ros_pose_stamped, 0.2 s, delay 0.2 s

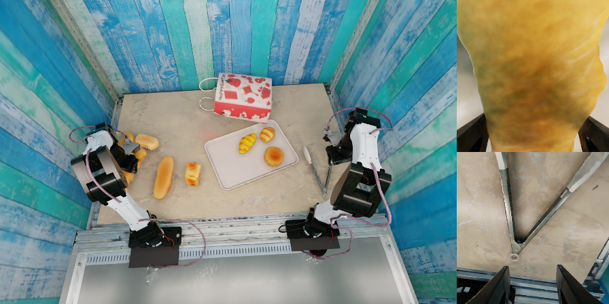R 219 -404 136, -1 0 -100, 22 -98 -1, 34. L 281 435 51, -3 -2 -100, -36 -93 3, 64. Camera -190 11 980, 49 -1 -87, -5 -100 -2
right_pose: {position: {x: 0.2187, y: -0.4042, z: 0.1363}, orientation: {x: -0.994, y: -0.109, z: 0.005, w: 0.003}}
right_gripper: {position: 0.0337}
left_pose: {position: {x: 0.2809, y: 0.4346, z: 0.0513}, orientation: {x: 0.983, y: -0.181, z: -0.014, w: 0.011}}
left_gripper: {position: 0.0638}

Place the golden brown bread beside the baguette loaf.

right_pose: {position: {x: 0.2184, y: -0.4044, z: 0.1362}, orientation: {x: -0.994, y: -0.109, z: 0.006, w: 0.002}}
right_gripper: {position: 0.0338}
left_pose: {position: {x: 0.2427, y: 0.3923, z: 0.0614}, orientation: {x: 1.000, y: 0.022, z: 0.015, w: -0.003}}
left_gripper: {position: 0.0227}
